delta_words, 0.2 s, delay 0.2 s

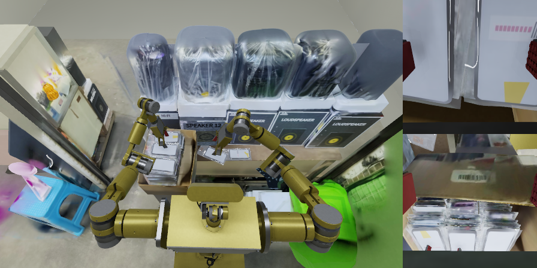R 52 1068 578, -35 94 3, -7 1 -100, 83. L -247 1168 677, 21 97 -11, 0 12 99, 83. Camera 1432, -2 85 53, 100 2 0

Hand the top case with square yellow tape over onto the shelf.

R right 0 L left 1 up 13 away 1 tipaway 0
